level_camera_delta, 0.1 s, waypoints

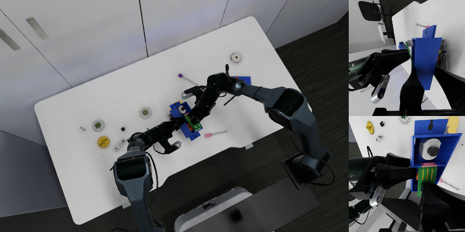R 112 1067 275, -29 86 -42, 72 48 51, 15. L 48 1086 272, 71 49 51, -46 87 -18, 46. Camera 1229, 2 96 27, 100 -2 0

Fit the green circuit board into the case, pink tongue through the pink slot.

R498499502500501500485 L500499500500501500484
